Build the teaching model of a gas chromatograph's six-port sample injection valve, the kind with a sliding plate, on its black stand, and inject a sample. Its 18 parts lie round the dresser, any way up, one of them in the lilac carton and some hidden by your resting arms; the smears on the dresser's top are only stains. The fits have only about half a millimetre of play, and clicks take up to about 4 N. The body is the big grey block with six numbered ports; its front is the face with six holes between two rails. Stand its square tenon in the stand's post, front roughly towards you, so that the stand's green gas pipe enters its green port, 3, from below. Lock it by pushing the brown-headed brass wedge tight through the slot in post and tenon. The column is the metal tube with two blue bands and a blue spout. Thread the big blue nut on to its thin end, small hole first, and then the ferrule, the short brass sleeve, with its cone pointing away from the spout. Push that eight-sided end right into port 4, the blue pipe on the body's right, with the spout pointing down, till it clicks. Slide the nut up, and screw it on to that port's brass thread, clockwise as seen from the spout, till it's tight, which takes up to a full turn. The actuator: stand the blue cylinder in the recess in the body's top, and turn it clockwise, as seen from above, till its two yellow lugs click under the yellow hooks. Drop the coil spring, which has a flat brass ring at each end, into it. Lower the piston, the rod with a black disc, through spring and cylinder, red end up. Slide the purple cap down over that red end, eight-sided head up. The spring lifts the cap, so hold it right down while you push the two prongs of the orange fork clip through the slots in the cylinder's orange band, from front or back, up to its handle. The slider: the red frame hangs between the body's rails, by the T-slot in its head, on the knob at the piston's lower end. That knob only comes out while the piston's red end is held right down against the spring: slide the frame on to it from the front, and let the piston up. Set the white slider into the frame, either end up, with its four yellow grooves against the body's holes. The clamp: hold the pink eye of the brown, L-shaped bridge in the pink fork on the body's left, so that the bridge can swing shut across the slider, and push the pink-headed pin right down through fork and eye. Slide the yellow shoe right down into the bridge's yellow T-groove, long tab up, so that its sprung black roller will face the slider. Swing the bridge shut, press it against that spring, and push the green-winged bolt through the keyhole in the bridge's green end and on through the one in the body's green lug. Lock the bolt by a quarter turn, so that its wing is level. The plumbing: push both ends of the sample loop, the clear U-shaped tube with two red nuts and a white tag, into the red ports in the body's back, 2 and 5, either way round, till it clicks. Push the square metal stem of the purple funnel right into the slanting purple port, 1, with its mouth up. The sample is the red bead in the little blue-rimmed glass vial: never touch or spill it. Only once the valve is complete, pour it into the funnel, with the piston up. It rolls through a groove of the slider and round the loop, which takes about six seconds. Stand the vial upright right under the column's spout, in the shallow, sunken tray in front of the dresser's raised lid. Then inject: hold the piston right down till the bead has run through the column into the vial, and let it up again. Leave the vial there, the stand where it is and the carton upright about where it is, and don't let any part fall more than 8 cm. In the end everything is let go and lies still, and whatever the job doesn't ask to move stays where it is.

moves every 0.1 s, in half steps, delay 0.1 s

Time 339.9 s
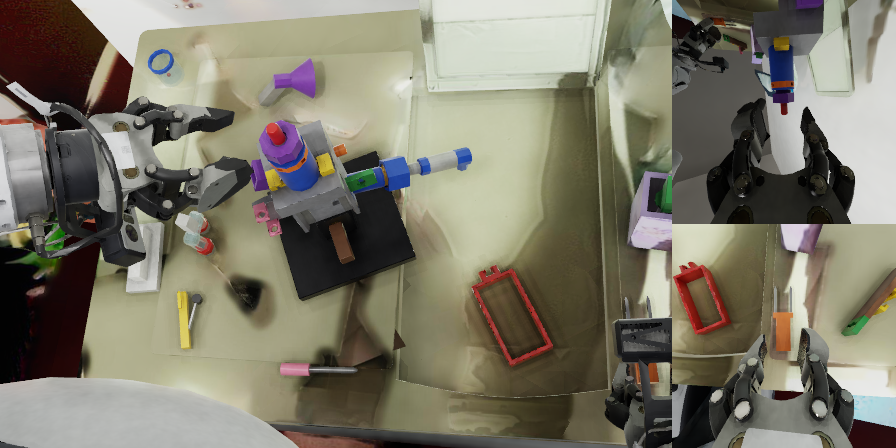C566 R535708282501571571600500499043e533623169 L447634320581552528471494596044e377526284

hold
hold
R500500500500502500460
R500500500500502500460
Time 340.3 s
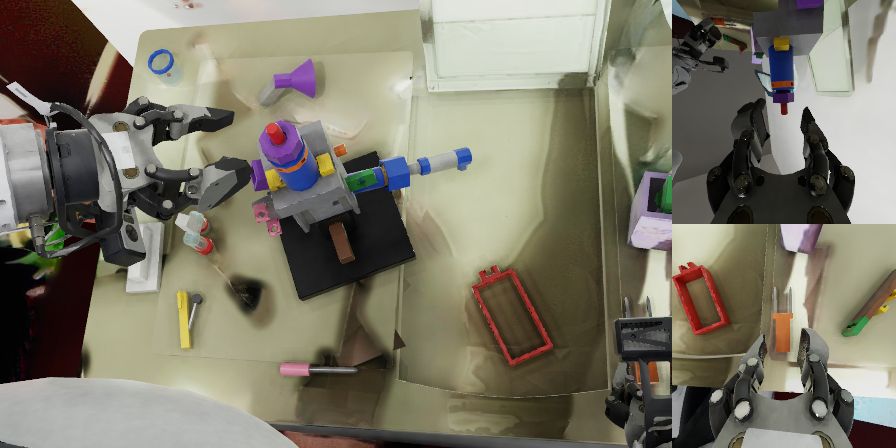C566 R535709282501571571600499499036e533623169 L447634320581552528471494596044e377526284

R500500500500500500471
R499498502500500500482
R499498502500500500482
R499498502500500500482
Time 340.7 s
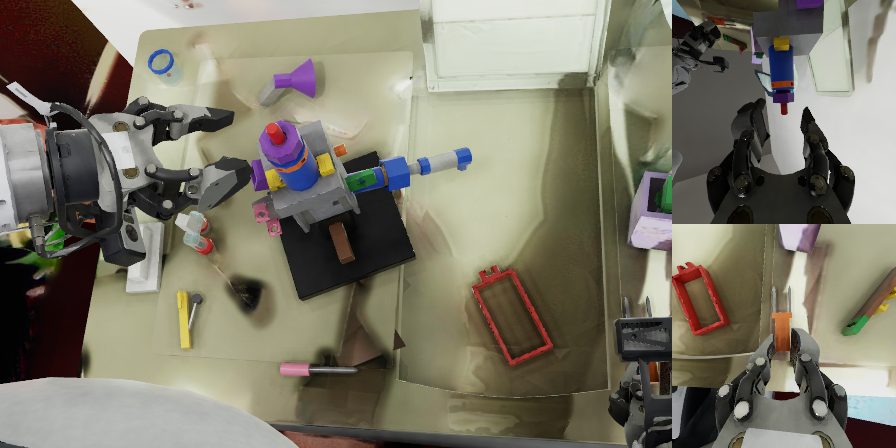C566 R535709282501571571600499499020e533623169 L447634320581552528471494596044e377526284

hold
hold
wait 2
R500470497499500504490 L503492500494500505471
R499440494499500509490 L506484499492500511471
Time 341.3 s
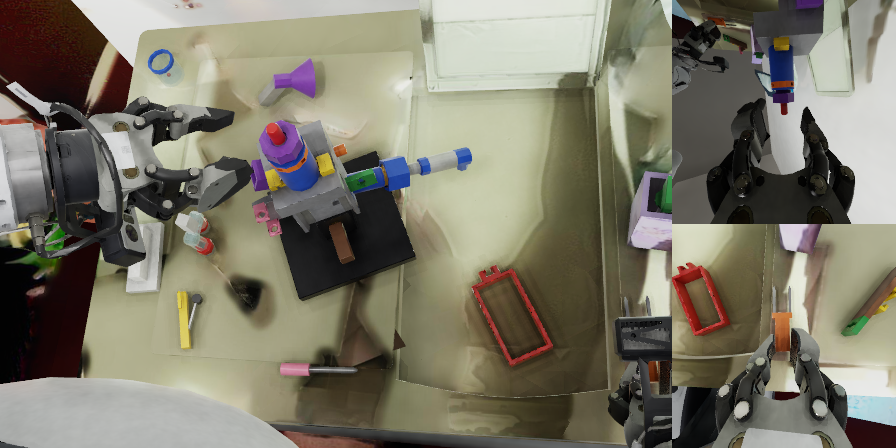C566 R535708282501571570600500499020e533622169 L447634319581553527471495596039e378525283

R501434496499500509490 L509478504496502512481
R498452486493502520490 L510476503494502515495
R496464478489504532490 L510472503493500517500
R500466476490504535490 L514468505493500517500
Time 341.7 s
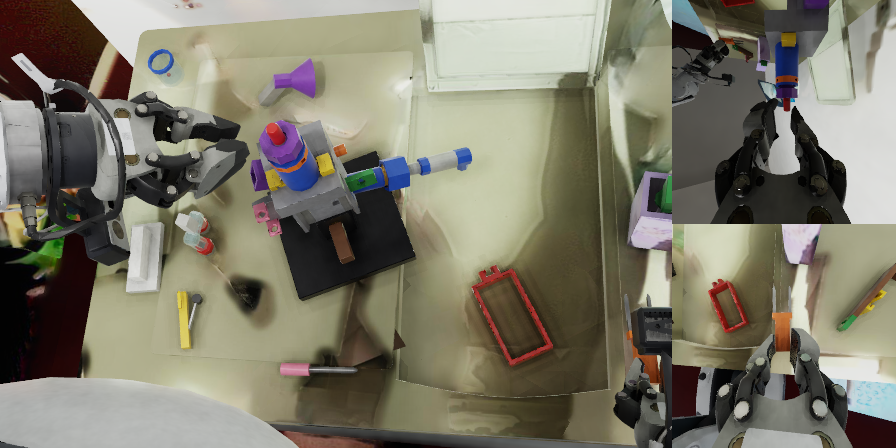C566 R534697279492573568599514497020e534617166 L448631319575563522472499596015e381520276

R502468477490504535490 L512470504492502519500
R501470478488504533490 L513476507493502520500
R500470480488504533490 L513482509495502521500
R496470485490502535490 L511488508495502521500
